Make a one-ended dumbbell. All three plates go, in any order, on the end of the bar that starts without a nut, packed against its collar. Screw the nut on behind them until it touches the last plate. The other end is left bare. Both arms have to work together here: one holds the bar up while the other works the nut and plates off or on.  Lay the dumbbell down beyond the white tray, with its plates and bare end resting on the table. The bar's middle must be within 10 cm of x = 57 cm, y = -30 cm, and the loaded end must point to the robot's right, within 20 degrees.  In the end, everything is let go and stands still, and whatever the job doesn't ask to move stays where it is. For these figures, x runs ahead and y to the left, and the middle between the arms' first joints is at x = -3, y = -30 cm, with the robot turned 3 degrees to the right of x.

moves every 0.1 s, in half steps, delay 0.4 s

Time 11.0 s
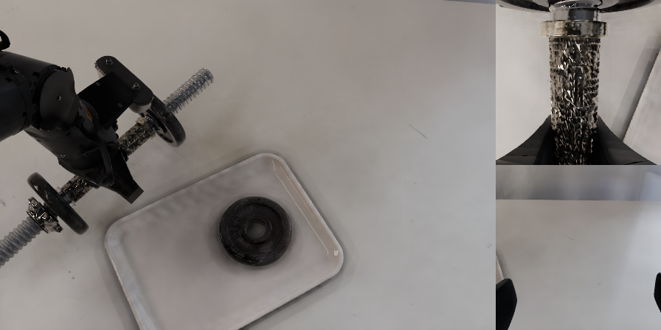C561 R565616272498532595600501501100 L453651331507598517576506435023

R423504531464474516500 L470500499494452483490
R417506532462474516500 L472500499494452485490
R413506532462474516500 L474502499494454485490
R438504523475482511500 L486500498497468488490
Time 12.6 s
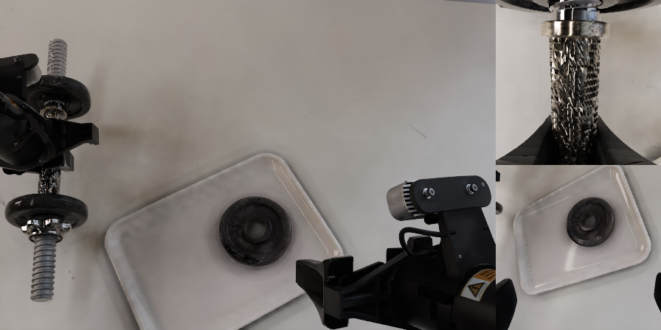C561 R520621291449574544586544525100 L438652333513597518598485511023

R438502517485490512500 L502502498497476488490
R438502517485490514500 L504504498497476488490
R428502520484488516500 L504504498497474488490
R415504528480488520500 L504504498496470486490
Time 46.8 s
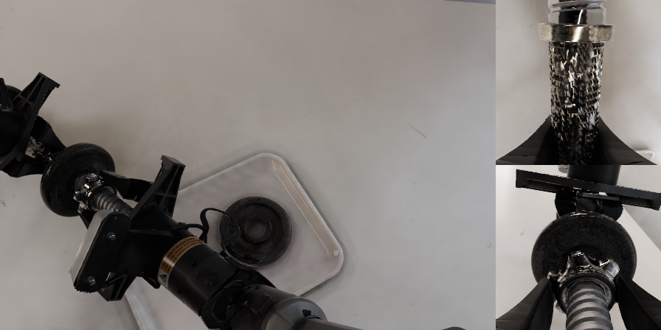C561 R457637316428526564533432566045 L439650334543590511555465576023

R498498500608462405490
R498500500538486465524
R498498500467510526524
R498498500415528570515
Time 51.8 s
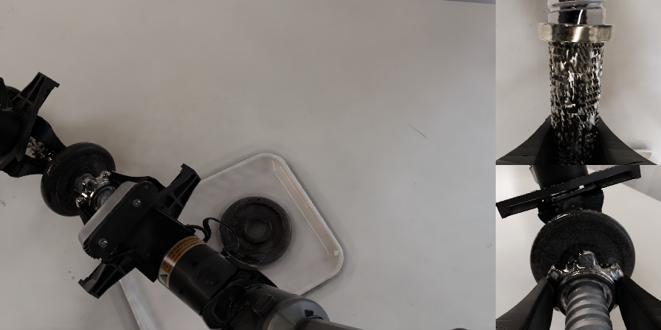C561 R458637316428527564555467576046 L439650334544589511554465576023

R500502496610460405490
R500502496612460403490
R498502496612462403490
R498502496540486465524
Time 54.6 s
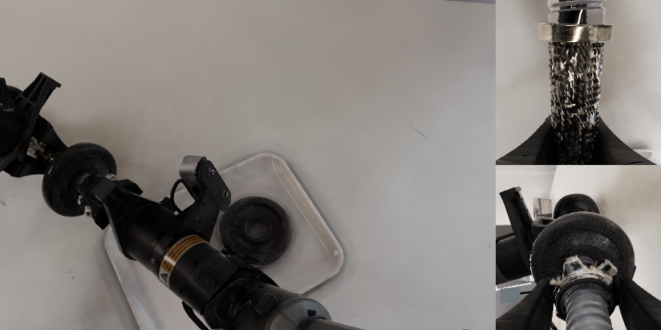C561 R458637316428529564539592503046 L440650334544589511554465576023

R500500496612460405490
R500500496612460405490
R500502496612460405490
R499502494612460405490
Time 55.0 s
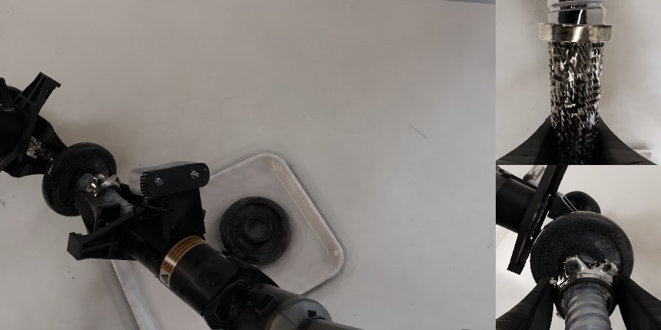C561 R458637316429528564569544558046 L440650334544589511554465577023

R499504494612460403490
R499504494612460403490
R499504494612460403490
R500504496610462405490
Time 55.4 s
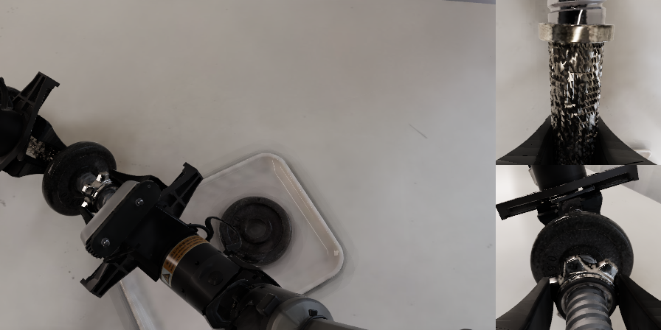C561 R458636316428527564555467576046 L440649334544589511553465577023

R502504496610462405490
R502502496610462405490
R502502496610462405490
R500502496575474435524
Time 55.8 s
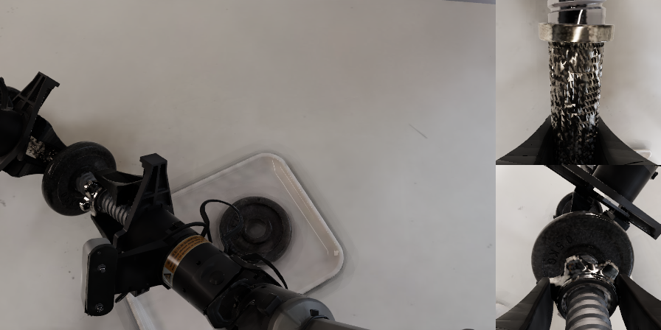C561 R458636316427527563505411544046 L440649334544589511553465577023

R500502498540486465524
R500500498513496490515
hold
hold
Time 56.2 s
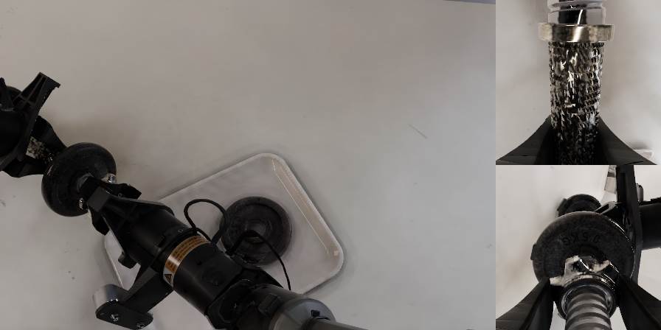C561 R458636315427528562454412485053 L440650334544589510554465576023

hold
hold
hold
hold
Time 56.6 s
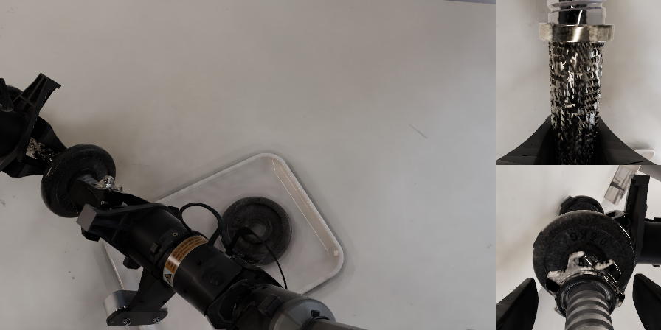C561 R458636315427528562451415480068 L439650334543590510555465576023

hold
hold
R502504500
hold
hold
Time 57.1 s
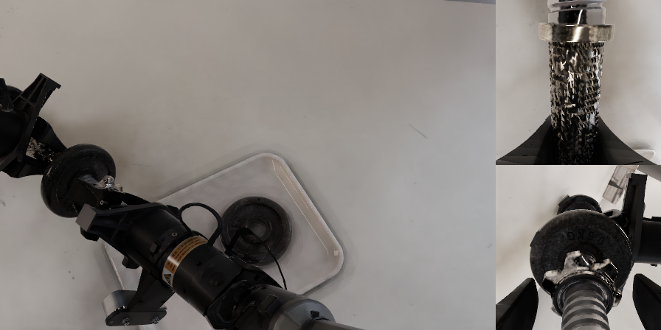C561 R458636315427527563451415479068 L439650334543590510555465576023

hold
R500502500463512528500
R500502500428524558500
R500502500403532581500
R500502500393534589500
R500504500392536591500
R502504500390536591500
R500504500392536591500
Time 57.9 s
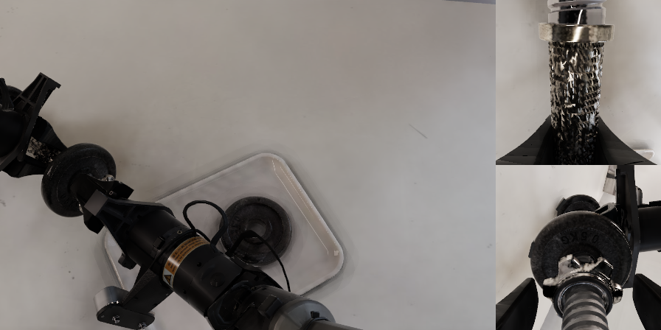C561 R458636315427527563474404510068 L440650334543589511554465576023

R500506498392534591500
R500506498392534591500
R500506498392534593500
R500504498392534591500
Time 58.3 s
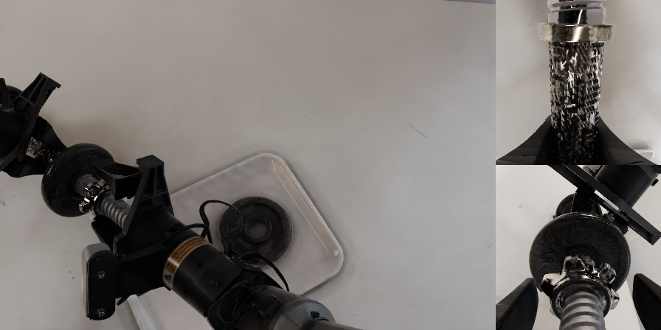C561 R458636316428526564530429563068 L440650334543589511554465576023

R498504498394534591500
R498504496394534591500
R498504496394534591500
R498502496394534591500
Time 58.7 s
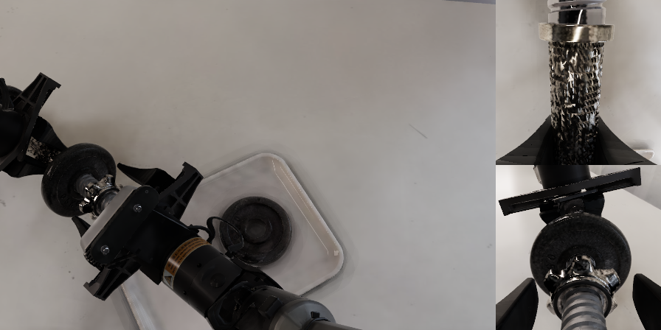C561 R459636316428527564567501574068 L440650334543589511554465576023

R498502498394534591500
R498502498394536593500
R498502498394536593500
R498500498394536593500
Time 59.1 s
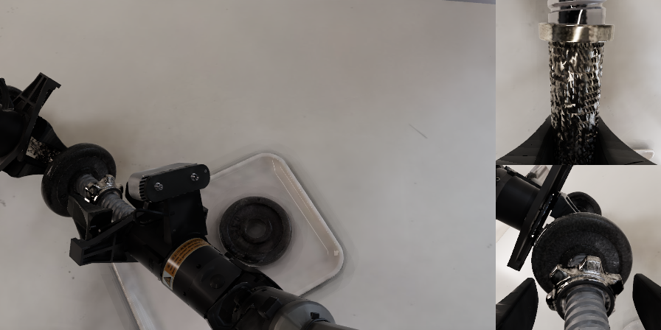C561 R459637315428528564560572536068 L440650334543589511554465576023

R498502500394536591500
R498502500463512530468
R500502498535488470468
R500500498584470426483
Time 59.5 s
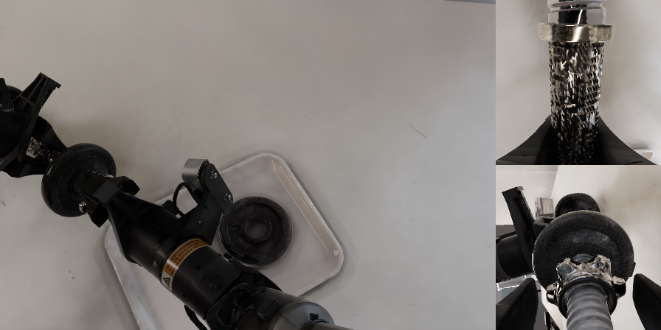C561 R458637315428528564514595474068 L440650334543589511554465576023

R498500500603464412492
R500500500608464407492
R500500498610462405492
R500500498610462405490
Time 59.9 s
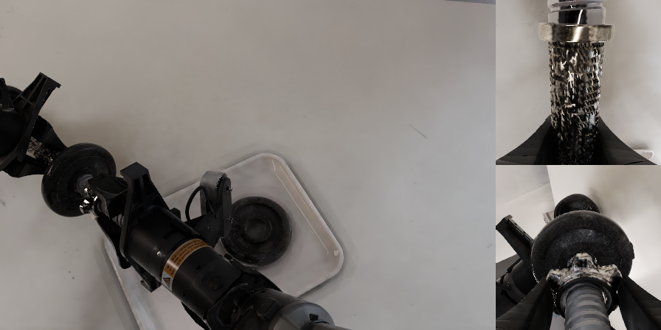C561 R458637315428528564512595472046 L440650334543589511554465576023

R500500500610462405490
R500500500610462405490
R498500498610460405490
R498500498610460405490
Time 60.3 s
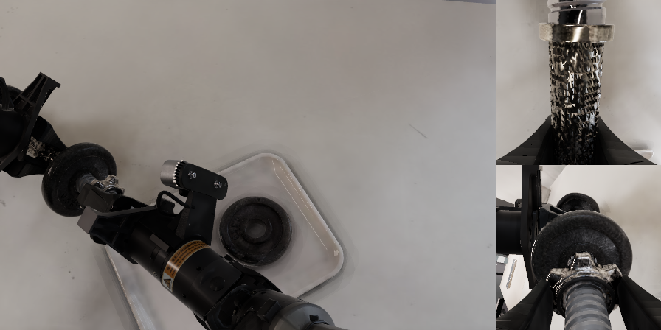C561 R459637315429528564558574533046 L440650334544589511554465576023

R498500498610460403490
R498500498610460403490
R498500498612460403490
R498500498610460403490
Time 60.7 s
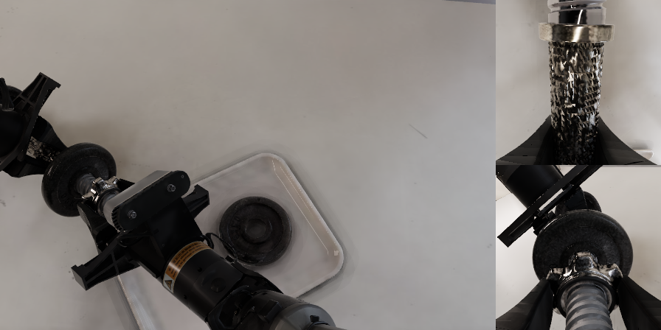C561 R459637315428527564568506573046 L440650334544589511554465576023

R498500498610460401490
R498502498610462401490
R500502498610462401490
R500502498610462403490
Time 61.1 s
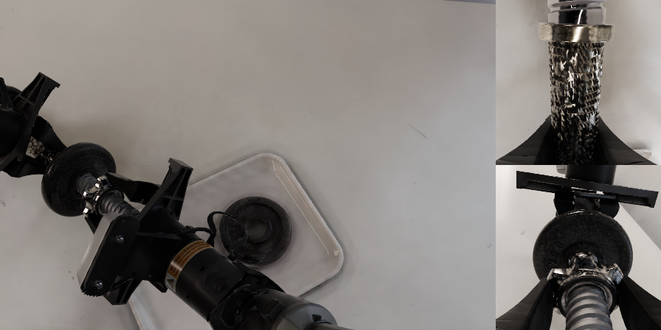C561 R459636315428526564534433566046 L439650334544589511554464576023

R498502498610462403490
R498502498540484463524
R498502498468508524524
R498502500415526570515
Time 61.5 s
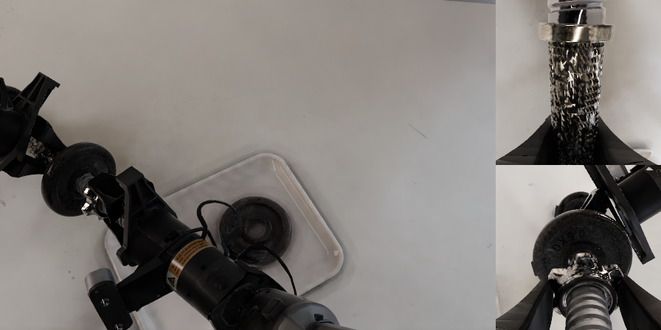C561 R459636315427526563478404515046 L440649334544589511554464576023

R498502500397532586500
R498502500393534589500
R498504500392534591500
R498504500392536591500
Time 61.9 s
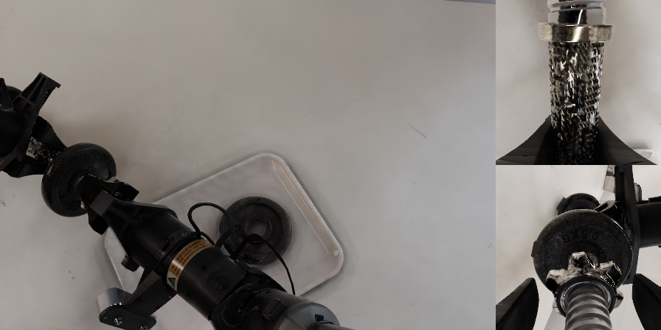C561 R459636315427526563475404512068 L440650334544589511554465576023

R500504500392536591500
R498504500392534591500
R498504498392534591500
R498504498392534591500
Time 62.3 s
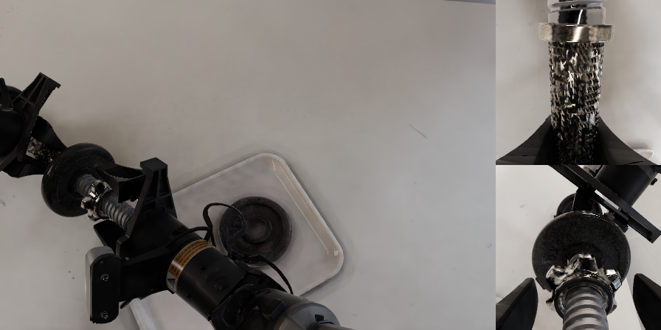C561 R459636315428526564530429564069 L440650334544589510554465576023

R498504498394534591500
R498504498394534591500
R496504496394534591500
R496502496394534593500
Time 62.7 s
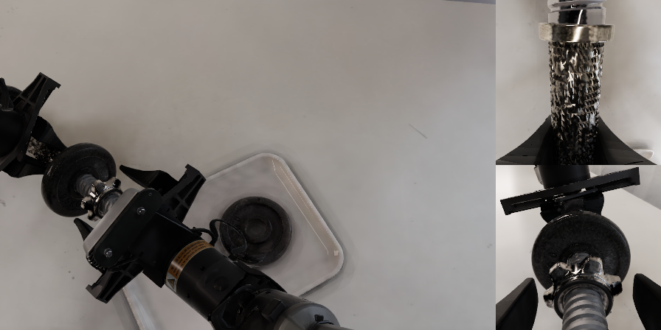C561 R459636315428527564567501574069 L440650334544589510554465576023

R496502498394534593500
R498500498394536593500
R498502500394536591500
R498502498396534590500
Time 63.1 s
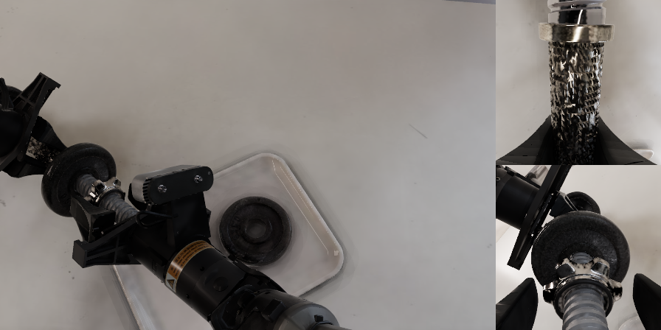C561 R459637315428528564560572536069 L440650334544589510554465576023

R498502500394536591500
R498500500428524560500
R498500500463512532500
R498500500489502509500
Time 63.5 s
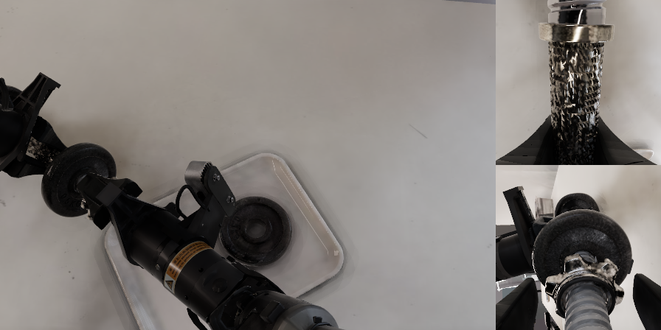C561 R459637314428528564514595474069 L440650334544589510554465576023

hold
hold
hold
R498498500537488470468
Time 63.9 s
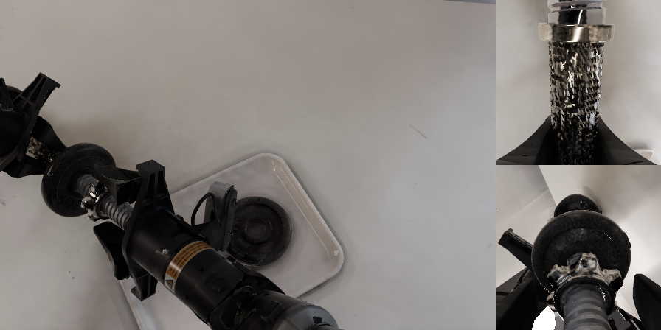C561 R459637314428528563485583446069 L440650334544589510554465576023

R498500500572476440468
R500498500597466417482
R500500500606464407492
R500500500608462407492
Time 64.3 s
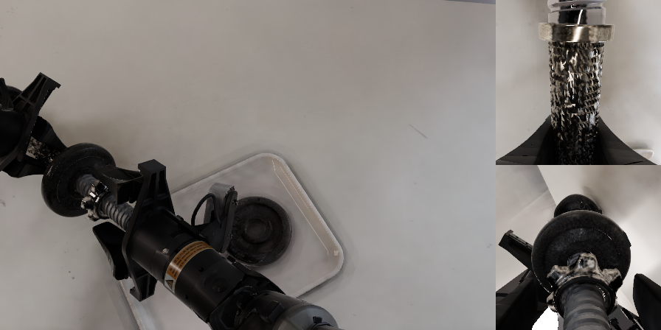C561 R459637314428528563488585448055 L440650334544589510554465576023

R500500498610462405492
R500498498610462405490
R500500498610462405490
R500498498610462405490
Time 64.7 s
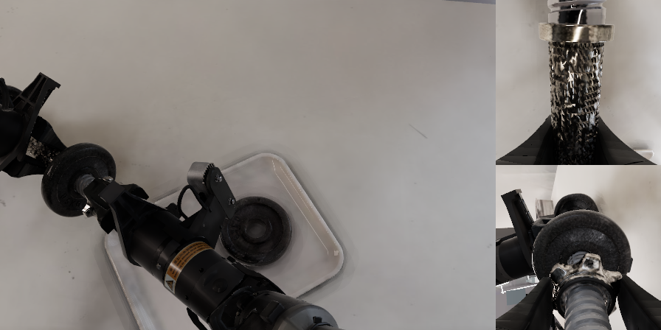C561 R459637314428528564538592502046 L439650334543589511554465576023

R500498498610462405490
R500500498610462405490
R500500498610462403490
R500500498610462403490
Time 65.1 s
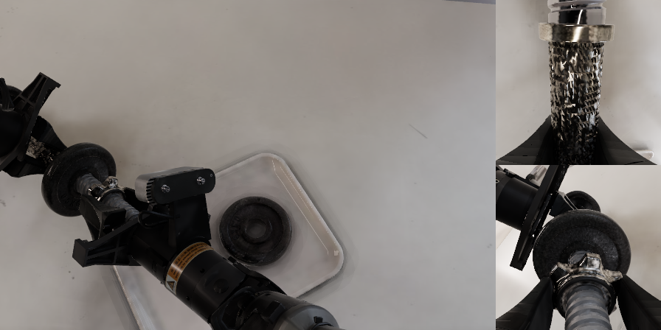C561 R459637315428527564569544558046 L439650334543589511554465576023

R500500498610462403490
R500500498608462403490
R500502498608462403490
R500502500608462405490
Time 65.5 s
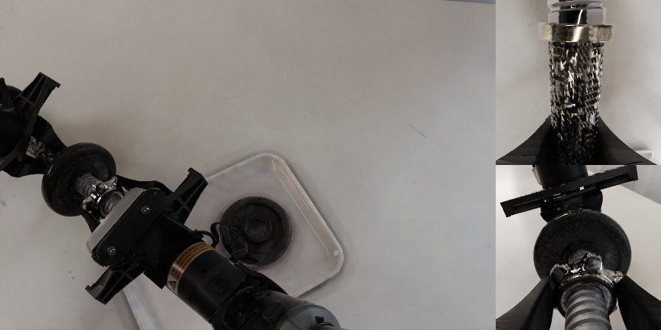C561 R460636315428526564555466576046 L439650334543589511554464576023

R500502500608462405490
R500500500608462405490
R500500498608462405490
R500500500538486465524
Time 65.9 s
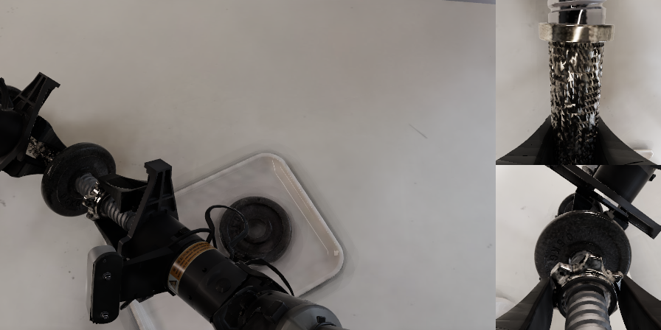C561 R459636314427527563506410544046 L439650334544589511554464576023

R500498500469510526524
R500498500416528572515
R500498500397534586500
R500498500394536591500
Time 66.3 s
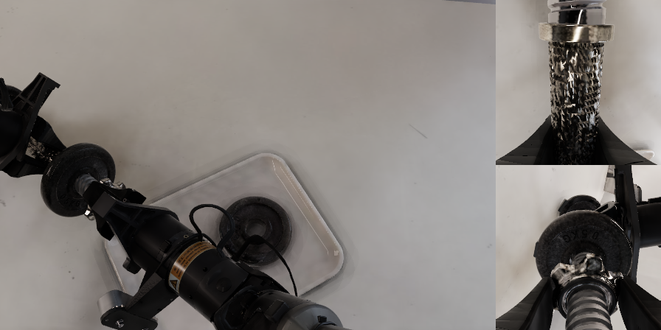C561 R459636314427527562458410490054 L439650334543590511555465576023

R500500500392536591500
R500500500392536593500
R500500500390536593500
R500502500390536593500
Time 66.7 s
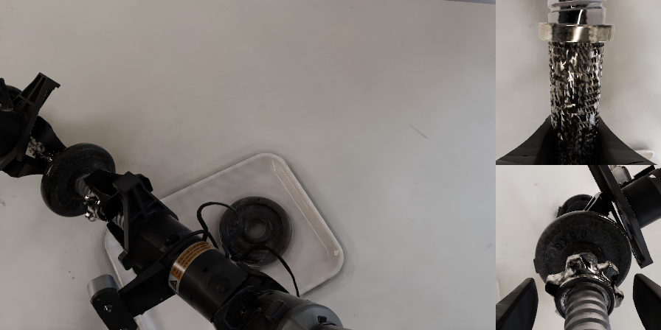C561 R460636314427527563502409541068 L439650334543590511555465576023

R500502500392536593500
R500500498394536593500
R500500500394536593500
R500502500392536593500
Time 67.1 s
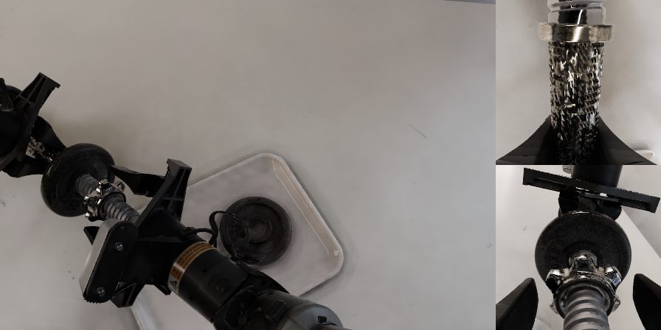C561 R460636314427527563552462576068 L439650334543590511555465576023

R500502498392536593500
R500502498392536593500
R500502498392536591500
R500502498392536591500
